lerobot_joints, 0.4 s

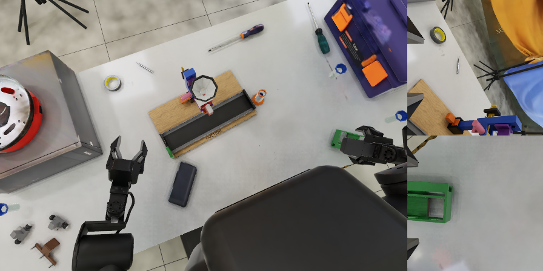R joints 1 -111 79 -132 -37 18 -27, 86 -478 111, 29 -14 -95, 81 -49 32, 83. L joints 42 32 2 -138 3 22 -7, 340 213 203, 84 -32 -43, -46 -84 -27, 59. Camera 158 49 893, 18 -7 -98, -36 -93 0
{"right_j1.pos": 0.7, "right_j2.pos": -111.0, "right_j3.pos": 78.9, "right_j4.pos": -132.4, "right_j5.pos": -37.1, "right_j6.pos": 18.5, "right_j7.pos": -27.2, "right_grip.pos": 78, "left_j1.pos": 42.3, "left_j2.pos": 31.9, "left_j3.pos": 2.5, "left_j4.pos": -137.8, "left_j5.pos": 3.5, "left_j6.pos": 21.5, "left_j7.pos": -6.7, "left_grip.pos": 55}

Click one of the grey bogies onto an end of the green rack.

{"right_j1.pos": -0.2, "right_j2.pos": -109.2, "right_j3.pos": 80.0, "right_j4.pos": -128.9, "right_j5.pos": -41.9, "right_j6.pos": 17.8, "right_j7.pos": -27.4, "right_grip.pos": 79, "left_j1.pos": 38.6, "left_j2.pos": 30.3, "left_j3.pos": 11.7, "left_j4.pos": -137.6, "left_j5.pos": 20.5, "left_j6.pos": 34.5, "left_j7.pos": -16.7, "left_grip.pos": 56}
